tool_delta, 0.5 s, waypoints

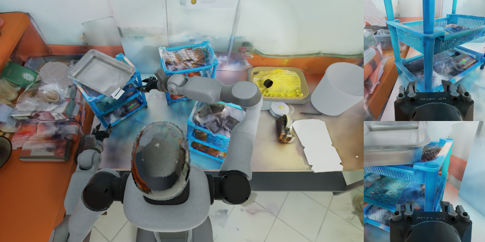R -237 958 813, -74 51 44, 51 0 86, 56. L -445 1107 638, -4 41 91, 100 0 5, 56. Camera 1193, 0 86 51, 100 0 0

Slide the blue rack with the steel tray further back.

R500501513500501499444 L499499513500500500444
